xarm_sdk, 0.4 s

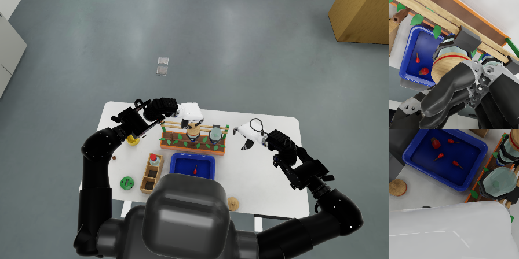R 414 -205 249, -20 43 -88, 88 47 3, 66, tips -37 117 193, -32 202 194, -41 131 146, -61 134 136, -82 139 129. L 473 -7 238, -36 -20 -91, 49 -87 0, 15, tips 52 115 185, 56 168 196, 56 125 144, 76 130 135, 97 134 126. Camera -5 -34 1180, 44 2 -90, 8 -100 2
right.set_servo_cartesian([413.5, -205.4, 249.3, 177.8, -28.2, 119.2])
right.set_gripper_position(605)
right.move_thumb(-36.7, 117.0, 193.2)
right.move_index(-31.9, 202.3, 193.9)
right.move_middle(-41.3, 130.6, 145.7)
right.move_ring(-61.4, 133.7, 136.2)
right.move_little(-82.3, 139.4, 128.5)
left.set_servo_cartesian([473.3, -6.8, 237.8, -179.9, 24.0, 29.3])
left.set_gripper_position(129)
left.move_thumb(52.5, 115.4, 185.1)
left.move_index(56.1, 167.6, 195.6)
left.move_middle(55.8, 124.6, 143.6)
left.move_ring(76.4, 129.7, 134.6)
left.move_little(96.7, 133.7, 125.5)

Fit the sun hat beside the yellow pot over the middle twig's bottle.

right.set_servo_cartesian([382.7, -208.2, 222.0, 178.1, -27.3, 125.1])
right.set_gripper_position(329)
right.move_thumb(-36.8, 127.5, 191.0)
right.move_index(-35.8, 186.0, 197.4)
left.set_servo_cartesian([473.3, -6.2, 236.7, -179.9, 24.0, 28.8])
left.set_gripper_position(355)
left.move_thumb(52.2, 110.0, 185.6)
left.move_index(55.8, 179.0, 196.6)
